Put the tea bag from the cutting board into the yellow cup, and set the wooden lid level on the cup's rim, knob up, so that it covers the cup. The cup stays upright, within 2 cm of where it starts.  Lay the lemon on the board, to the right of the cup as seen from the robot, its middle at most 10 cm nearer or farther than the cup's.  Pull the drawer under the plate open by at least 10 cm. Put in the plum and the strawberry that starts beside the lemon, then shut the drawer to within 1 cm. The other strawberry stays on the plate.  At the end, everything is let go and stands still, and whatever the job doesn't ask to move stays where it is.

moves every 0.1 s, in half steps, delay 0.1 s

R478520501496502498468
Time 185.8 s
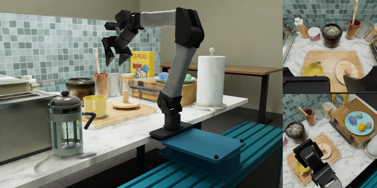C511 R468522555444562555570501571074

R455540504491504496468
R461542505492504494482
R455558502477512488500
R450556505470518485500
R455548504472518488500
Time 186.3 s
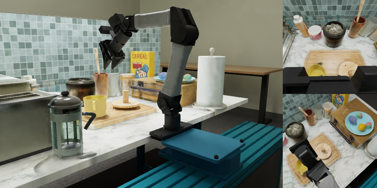C511 R460528556447569550571503570041

R453554504471520487500
R449556502466524483500
R450544505472520488500
R451552503469520487500
R454554500462520482500
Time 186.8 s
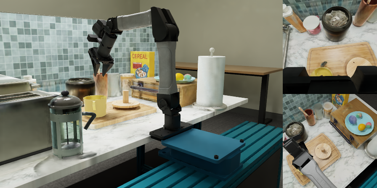C511 R451536557460582540579509561041

R445556502459520480500
R442566497454518480500
R447568492454518480500
R449564491457516484500
R460550491465514489500
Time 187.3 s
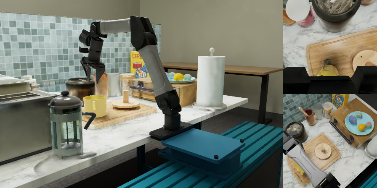C511 R442546559478596520587510549041

R472546490475510493500
R482542490480508496500
R487544490483508495500
R491546490483506493500
R493546491483506493500
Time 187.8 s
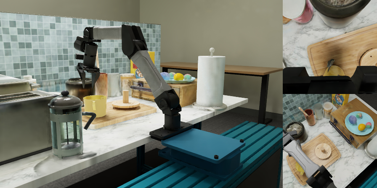C511 R438551559480597512589513545041

R495542491483506493500
R495540491485506494500
R495540491486504492500
R497538492486504492500
R499534493488504493500
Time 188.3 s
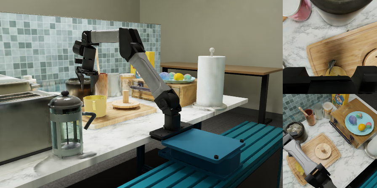C511 R436554558482598507589513543041

R501528492490504493500
R501524492492504494500
R501524492492502494500
R503524493492502494500
R502522494493502495500
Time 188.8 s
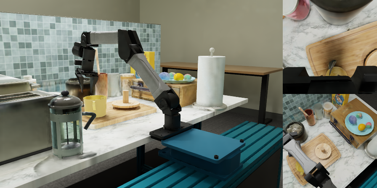C511 R436556558483598506590513542041

R502514496
R502506496
R503502497
R503502499
hold
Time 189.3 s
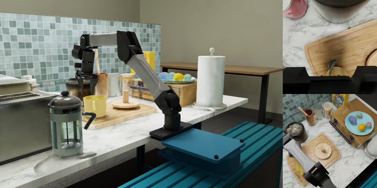C511 R436558557485599504590512541041

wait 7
R502530496495500491505
R501556492489498484505
R498554495491498485500
R493552501494498489500
R489534506498498495500
R486526507502498496500
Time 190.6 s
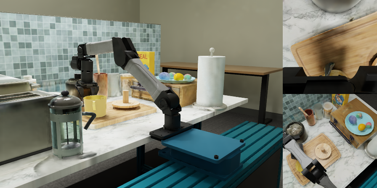C511 R438570556496600495591506540046

R489524506502498496500
R489524504
R489518504
R490514502506498502500
R494518499
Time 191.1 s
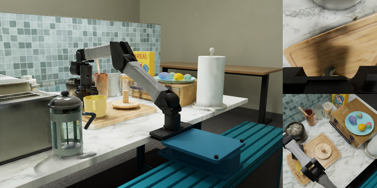C511 R438575556498600493591504540046

R495514496
R494510498
R492502499506498502500
R492496499506498502500
R492496499506498502500
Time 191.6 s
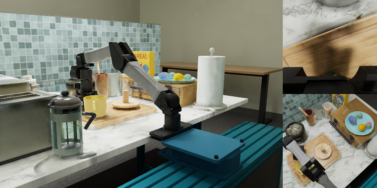C511 R438579556499600493591504540046

R492496499506498502500
R492496499506498502500
R492496499506498502495
R492496499506498502495
R492496499506498502495
R489496495503498503495
R491496496500500504495
R487494494499500506495
